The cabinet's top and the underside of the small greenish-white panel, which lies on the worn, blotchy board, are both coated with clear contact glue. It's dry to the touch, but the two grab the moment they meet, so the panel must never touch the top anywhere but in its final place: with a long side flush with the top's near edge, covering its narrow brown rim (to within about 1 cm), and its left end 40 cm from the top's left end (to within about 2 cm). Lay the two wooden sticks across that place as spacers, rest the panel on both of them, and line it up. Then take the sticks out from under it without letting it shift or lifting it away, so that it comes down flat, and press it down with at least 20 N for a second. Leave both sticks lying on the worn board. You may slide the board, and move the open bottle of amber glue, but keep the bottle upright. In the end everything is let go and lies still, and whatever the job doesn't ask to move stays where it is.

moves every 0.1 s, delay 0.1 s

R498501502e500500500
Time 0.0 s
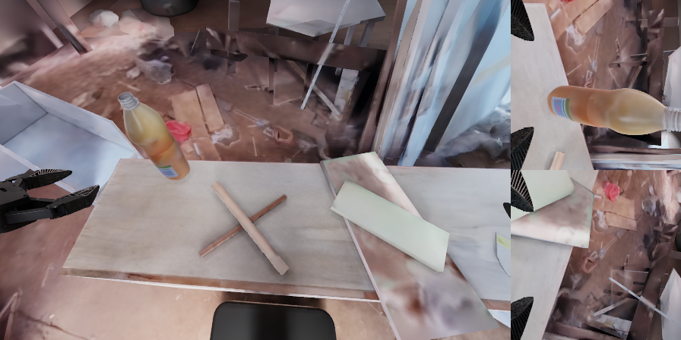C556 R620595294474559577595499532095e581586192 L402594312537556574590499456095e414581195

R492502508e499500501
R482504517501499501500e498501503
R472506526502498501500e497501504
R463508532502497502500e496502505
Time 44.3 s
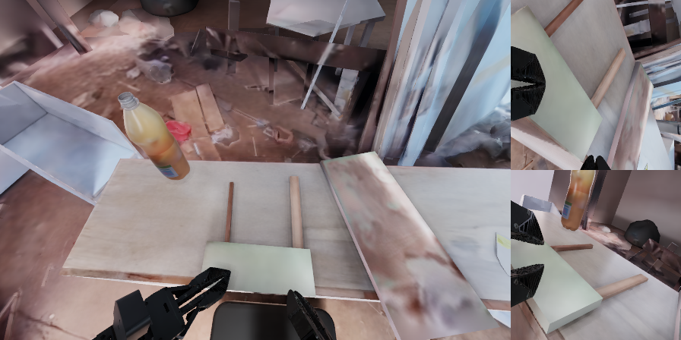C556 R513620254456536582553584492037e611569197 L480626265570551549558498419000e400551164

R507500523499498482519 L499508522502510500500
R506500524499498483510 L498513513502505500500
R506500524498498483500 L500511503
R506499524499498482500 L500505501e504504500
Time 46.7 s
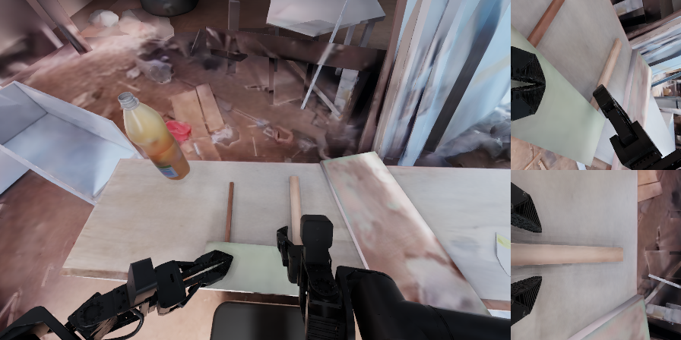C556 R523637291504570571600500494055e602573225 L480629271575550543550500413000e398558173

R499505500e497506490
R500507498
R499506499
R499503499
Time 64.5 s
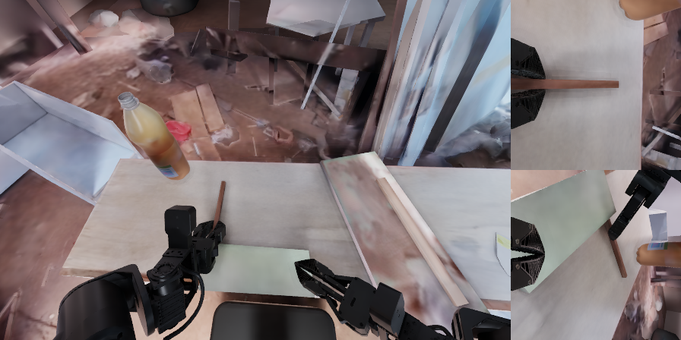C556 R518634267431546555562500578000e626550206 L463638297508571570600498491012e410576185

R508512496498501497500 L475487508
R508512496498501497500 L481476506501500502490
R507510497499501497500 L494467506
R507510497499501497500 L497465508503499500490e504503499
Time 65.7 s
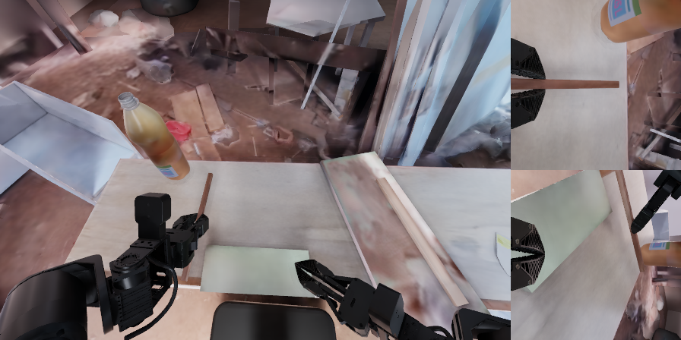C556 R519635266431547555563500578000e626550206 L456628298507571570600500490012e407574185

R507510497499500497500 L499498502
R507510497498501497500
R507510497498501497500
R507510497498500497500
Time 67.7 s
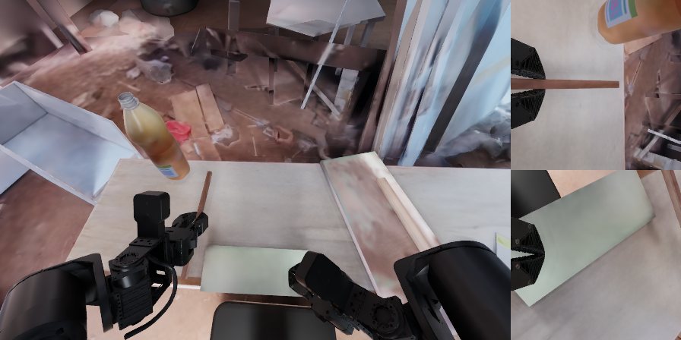C556 R514634263463587533558494581000e613561227 L456627299506571570600500491012e407574185

R477489512494498487500
R478490512494498487500
R480492511494498486500
R482494509494498485500e453478558
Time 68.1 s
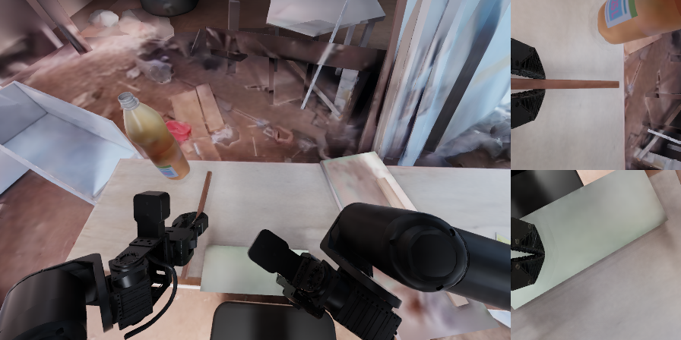C556 R509632263482596520553492584000e593566245 L456627299506571570600500491012e407574185

R483495509494498484500e454467558
R488495513495498483500
R487496511495498484500
R489503508497499489500e461471528
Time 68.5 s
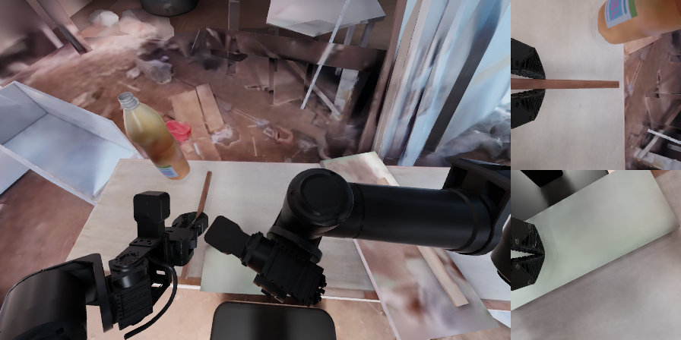C556 R504632263504600506549492587000e576557262 L456627299506571570600500491012e407574185

R493508509500499494500e475479517
R497506507501500497500
R498502505
R498501503e498486508
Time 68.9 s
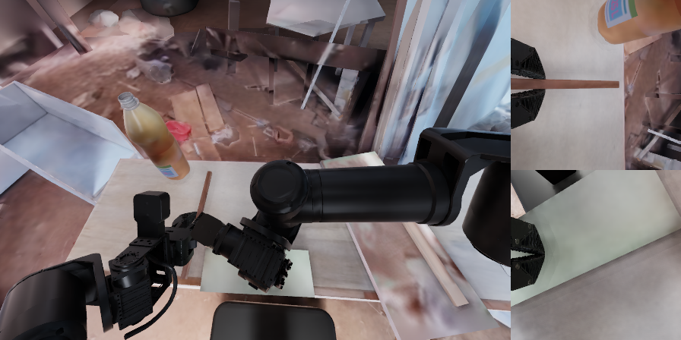C556 R503635265510599505548490587000e568551268 L456627299506571570600500491012e407574185

R498502502e498482510
R500503503
R500504503
R500505503e498490505
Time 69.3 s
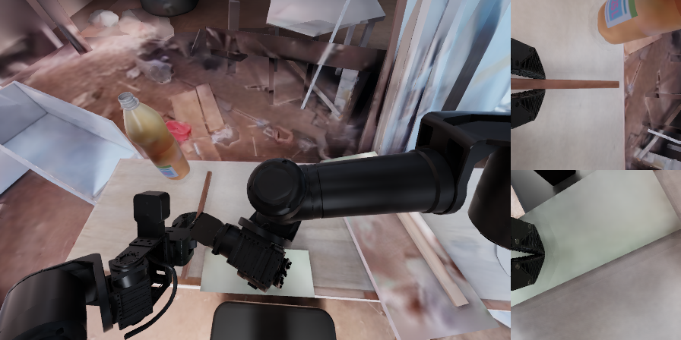C556 R502635265510599505548491587000e567546271 L456627299506571570600500491012e407574185

R502507502e499489505
R503509502
R504510501
R505512501
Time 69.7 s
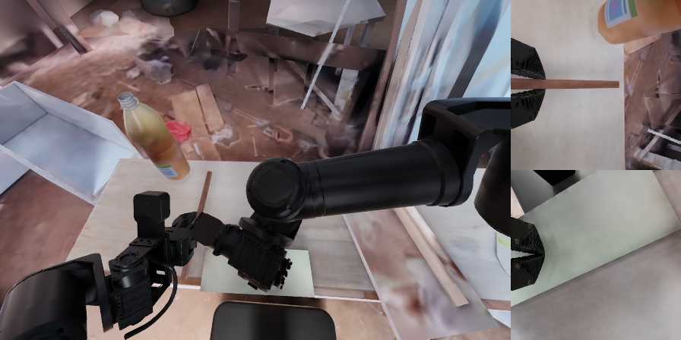C556 R502635265509599505548491587000e567544272 L456627299506571570600500491012e407574185

R505512501
R506514500e501499501
R507515500e501499500
R508516500
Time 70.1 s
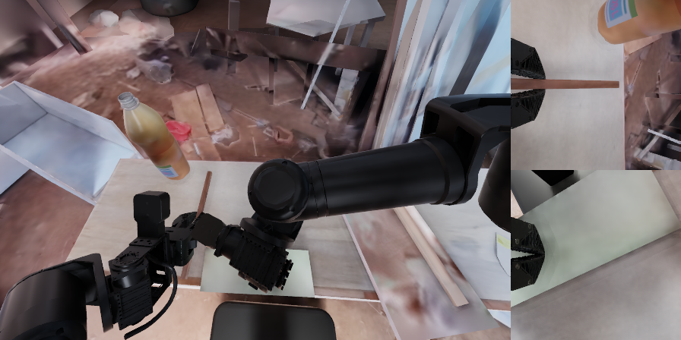C556 R502635265508600505548491587000e568543272 L456627299506571570600500491012e407574185

R507516500
R507516500
R507516500
R507516500
R507516500
R507516500
R507516500
R507516500
R507516500
R507516500
R507516500
R507516500
R507516500
R507516500
R507516500
R507516500
R507516500
R507516500
R507516500
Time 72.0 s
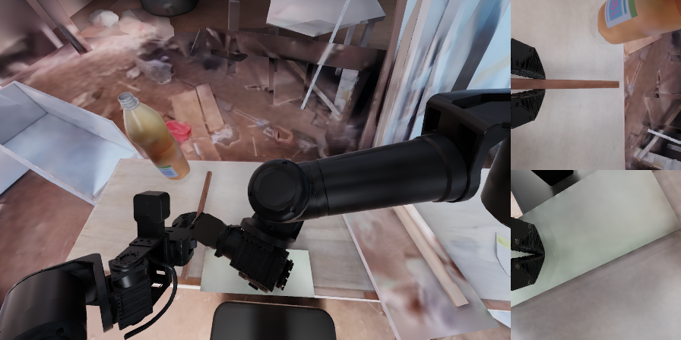C556 R502635265508599506548491587000e567542273 L456627299506571570600500491012e407574185

R507516500
R507516500
R507516500
R507516500
R506512500
R504508500
R502504500
R501499500
R501488500
R501476500
R509470505503502503540e520474506
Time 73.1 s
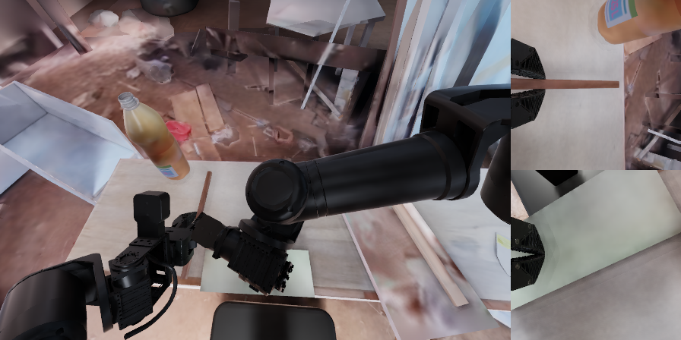C556 R504632263511599505548491587000e570539273 L456627299506571570600500491012e407574185

R519472507505505506540e537472503
R526476508505505505540
R530482506504506505532
R532487506504507506520
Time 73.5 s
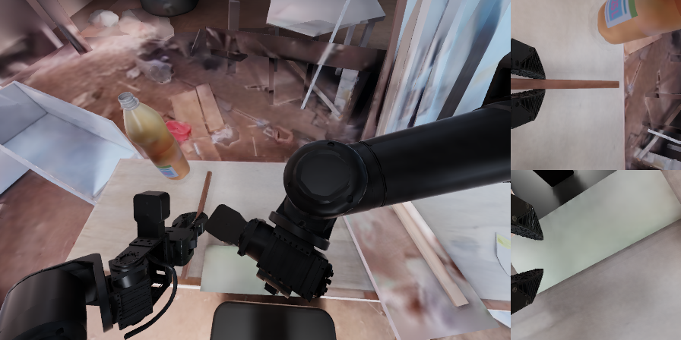C556 R513623264504600509554490584046e583531272 L456627299506571570600500491012e407574185

R535490505505508507511e555487480
R523493503503506505500e537487486
R525492504503506505500 L508499501500501499490
R529490506505507506500 L516499502
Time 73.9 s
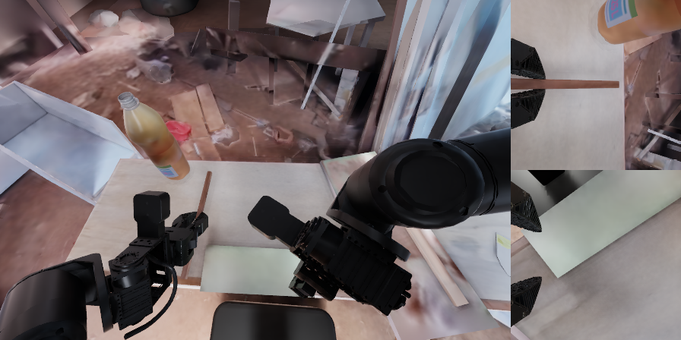C556 R524621265498599513561491579056e600528265 L456627299507571570600500490012e408575186

R535489505505508507500 L521499503500501498490
R522492503503506505500 L515499502
R524492503503506505500 L521499503500501499490
R528491503504506506500 L531499505499502498490
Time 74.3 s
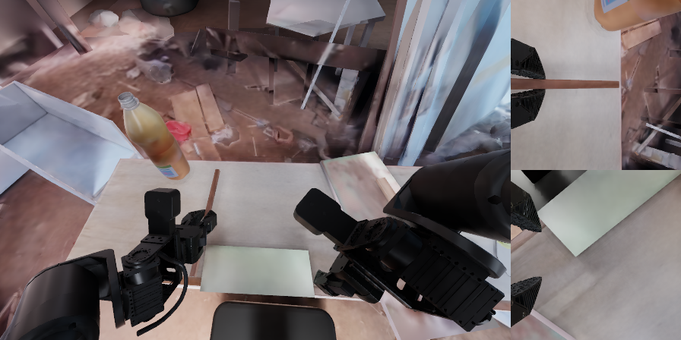C556 R535618266492598517568493573056e616525252 L463627300508571570599499489012e411578189

R537490504504508506500 L539497507500503497490
R524492504503506505500 L526497506
R524492505504506504500 L527498504500502498490e520511509
R528491504505507505500 L531498505499502498490e525513512
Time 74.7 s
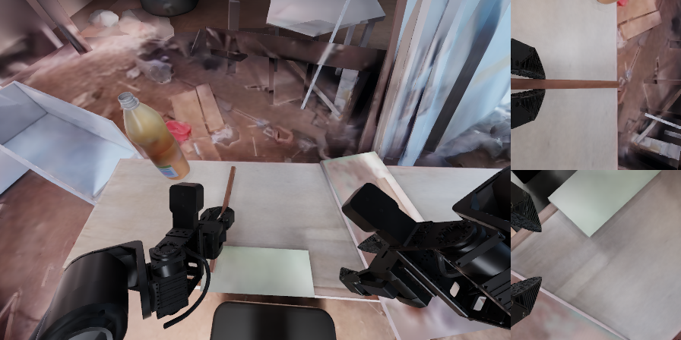C556 R547615267487597522574495567056e628522235 L475626302513571570599496486012e419583194

R535490504505508506500 L539496506499502497490
R525492504504506504500 L528497505
R526492505504506503500 L529498504500502497490
R529491505505506505500 L532499505500502498490
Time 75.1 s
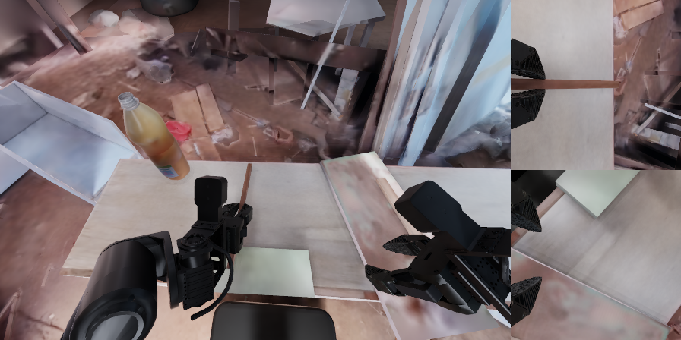C556 R558613267482595527579497561056e634518215 L487625304517571569598492484012e427587198

R537490507506508505500 L538497506500502497490
R526491506505506503500 L528497504e507504517
R525491506506506502500 L527499504500502498490e505503518
R528490507507506504500 L532500505499503498490
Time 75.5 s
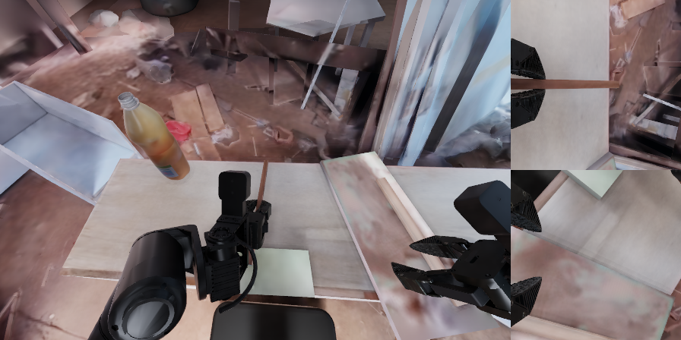C556 R570611268480592534584498555056e635514196 L499624305520570568598489482012e433589204

R536490506507508504500 L539498506499503497490
R526493504505506503500 L528498504
R525493504505506502500 L527499503500501498490e504501518
R529493506506506503500e489487468 L532500504500501498490e505501522
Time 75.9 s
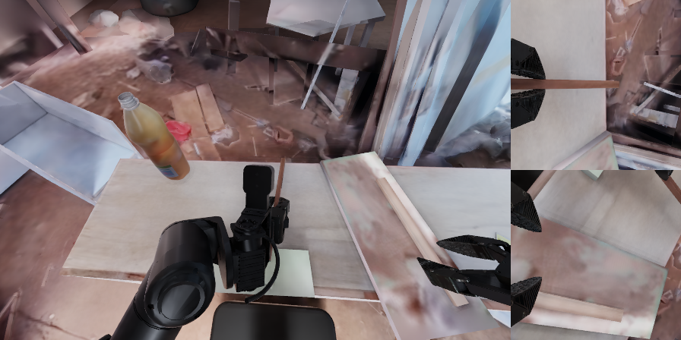C556 R582609269479589541588499548056e632511180 L512623307524570567597485480012e439591210

R536492506507508503500e487485466 L538501505500503498490
R527495502505506501500 L528500503499502498490
R526495502505505501500 L528500503499502497490
R529493505506505503500 L533501503499502497490e507499520
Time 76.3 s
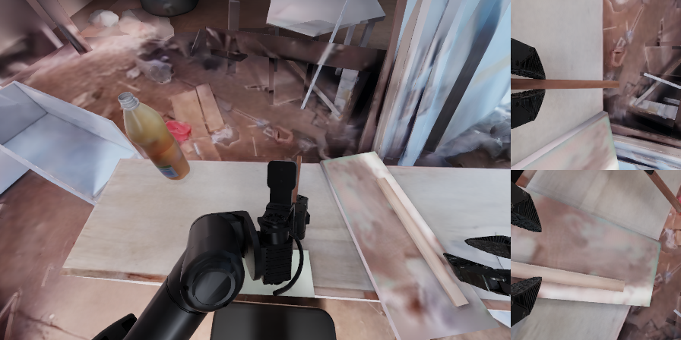C556 R593607270479585549591499541056e628507170 L524624309528570566596482478012e443591217

R538492505507507503500 L539501503499502496490e508498524
R526494504505506501500 L526500504
R524494504505505501500 L527501502500502498490
R526492507507505502500 L534501503500502497490e512497518
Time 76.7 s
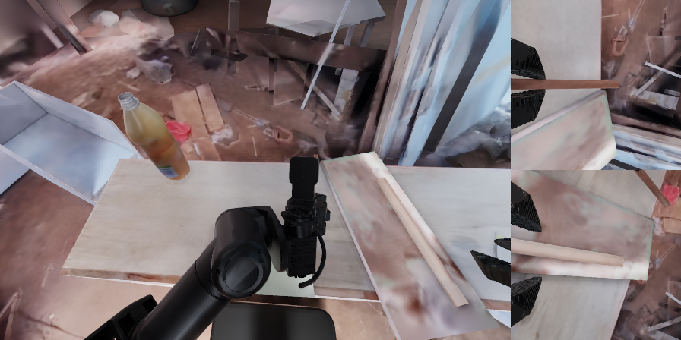C556 R605605270480581556594500533056e624506163 L536624310532569564595478476012e447590223

R535492506507506502500 L539502502499502496490e513496521
R523493505505504501500 L526501503
R516494505504503500500 L527501502499502498490
R511494506504502501500 L533502503499502497490e514494517
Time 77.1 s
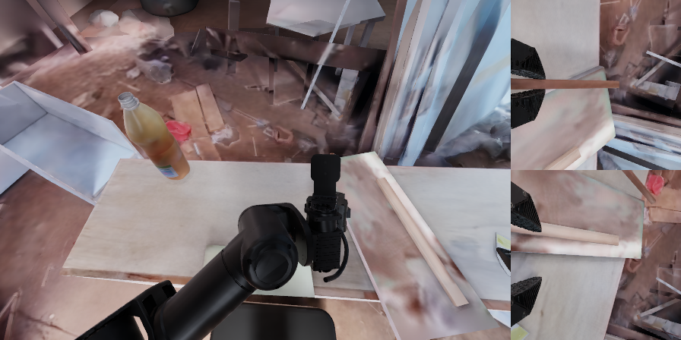C556 R615604271483577562596500527056e622506160 L548625311537569563593474474012e453589229

R514494506504502501500e499497499 L539502503499502496490e514492522
R510494506504502500500e500496500 L527502502500502498490
R503496503 L525501502500502498490
R499496503 L526501502500502497490
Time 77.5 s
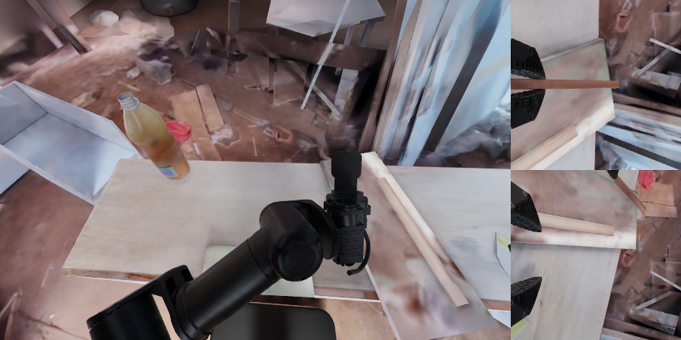C556 R620603271484575564597500524056e622506159 L560625312541568561591469473012e457586236

R498497503 L525500503
R498496504 L520501502500502499490e503486529
R498496504 L516501502
R498496504 L508501503
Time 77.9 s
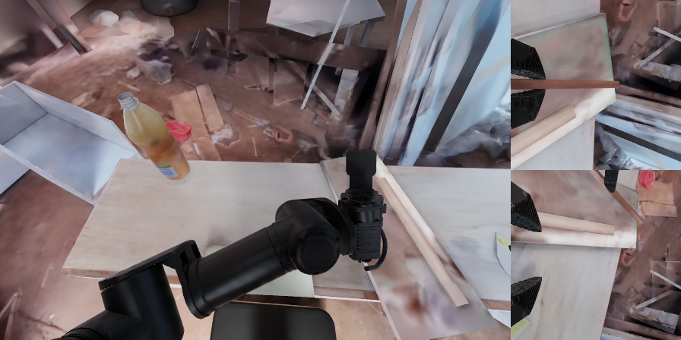C556 R620603271484575564597500524056e622506159 L569625312545567560590466472012e459582245

R498497503 L508501501501501500490
R499498502 L509501501
L508501501500501499490
L506500501
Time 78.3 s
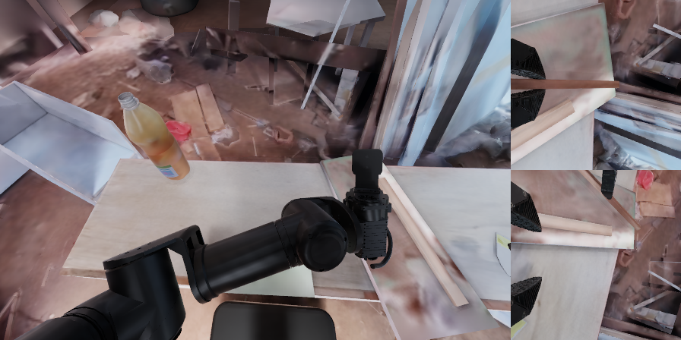C556 R619602272484574565597500524056e621506159 L572626313546566559589465471012e460579250

L506500500
L506500500
L505500501
L505501501
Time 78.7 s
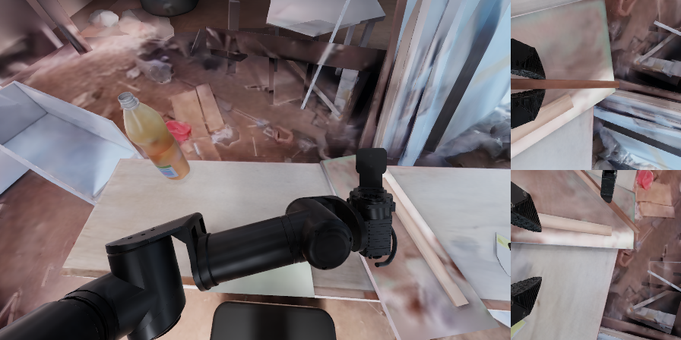C556 R619602272484574565597500524056e621505159 L574626313546566559589464471012e461576255

L503500501
L500500502e500499502
hold
hold
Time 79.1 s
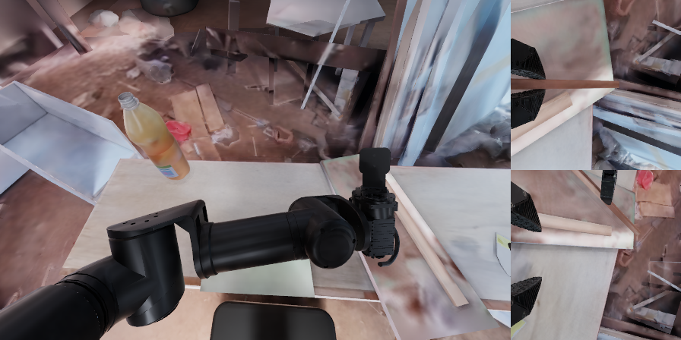C556 R619602272484574565597500524056e621505159 L575626313546566559589465470012e461573258

hold
hold
L500506500
L501512500
L500516499
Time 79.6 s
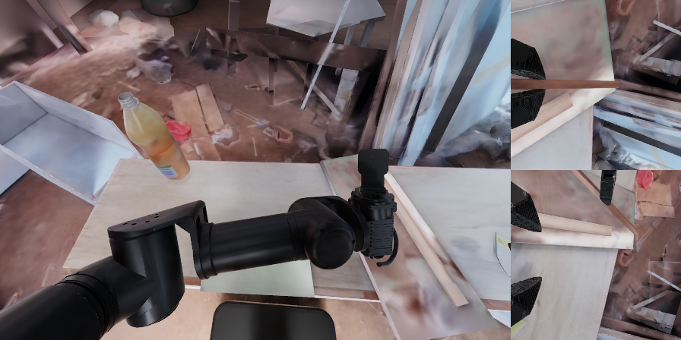C556 R619602272484574565597500524056e621505159 L575628313546566559589464471012e461573258

L499514501e500496504
L499509500500500500514e500500499
L500504500500500500512
L501501500500500500510
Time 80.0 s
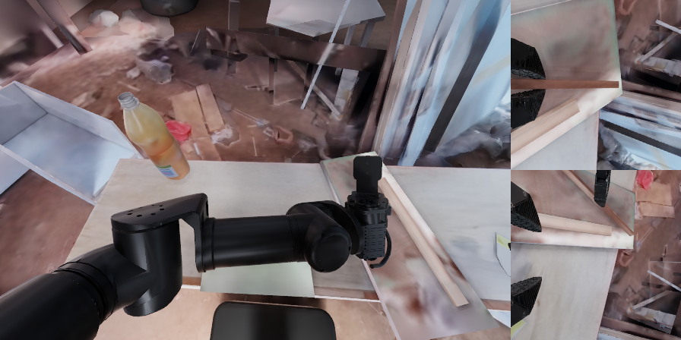C556 R619602272484574565597500524056e621505159 L575632313547566559588464470019e461571260

hold
hold
hold
hold
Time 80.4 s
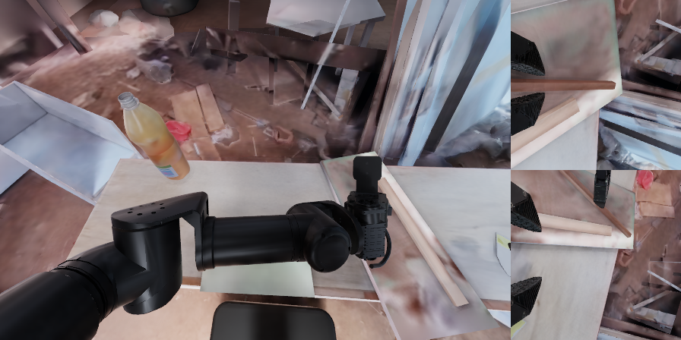C556 R619602272484574565597500524056e621505159 L575631313546566559589464470023e460570261

L499490500
L499479499
L484472496501501502534e479500505
L468471492502502503534e464501505
L462479491502502503526
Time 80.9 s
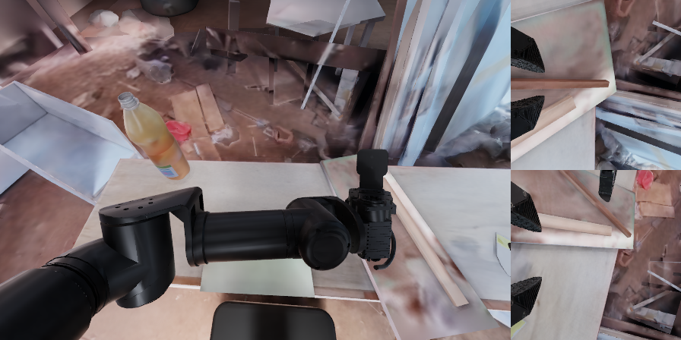C556 R619602272484574565597500524056e621505159 L568623311545567559589468469047e455570263

L466484489502502503510
L468486490501502504500
L468487490501502504500
L467486491502502504500
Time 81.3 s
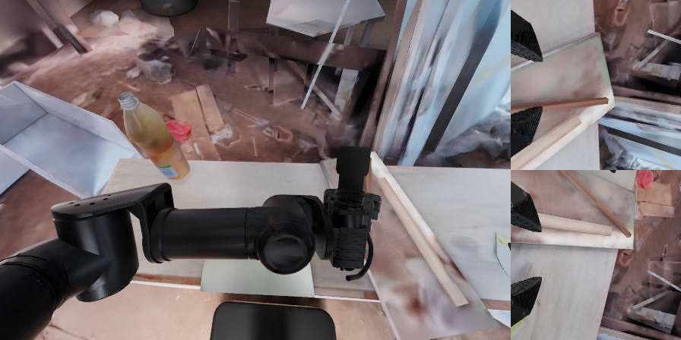C556 R619602272484574565597500524056e621505159 L555617307543568559590473466056e441569264

L467487490502502503500e469498495
L468487490502502503500e470498493
L466488490501502504500
L467487491501502504500
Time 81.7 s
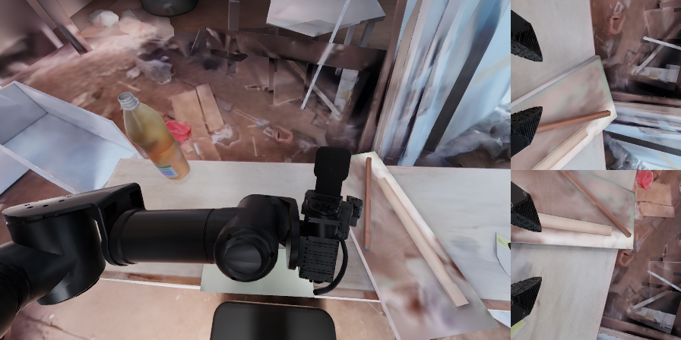C556 R619602272484574565597500524056e621505159 L541613303541569559590479463056e430567263

L481491496
L484492496501501501500
L481492495501501502500
L480492496
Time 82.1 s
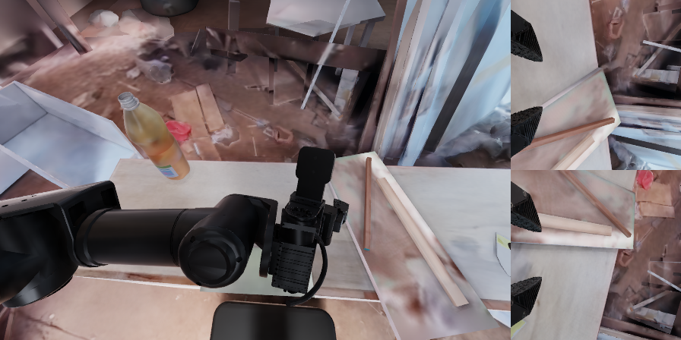C556 R619602272484574565597500524056e621505159 L533610300539570560590482461056e422565262

L485492496501501502500e487498494
L487494497
L492496498
L493498498
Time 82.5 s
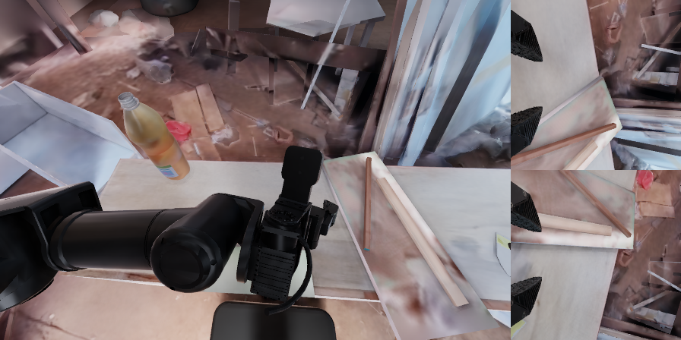C556 R619602272484574565597500524056e621505159 L528608299539570560590484460056e417563261

L493498498501500501500
L493498498
L494497498
L494498498
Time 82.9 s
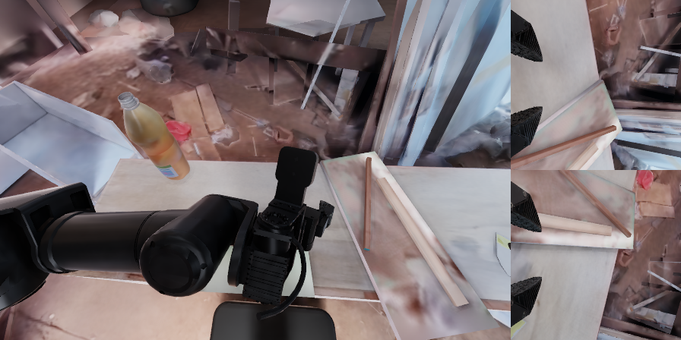C556 R619602272484574565597500524056e621505159 L526607299538570561590485460056e415563260

L495498499500501501500
L495498499
L497497500
L498499500
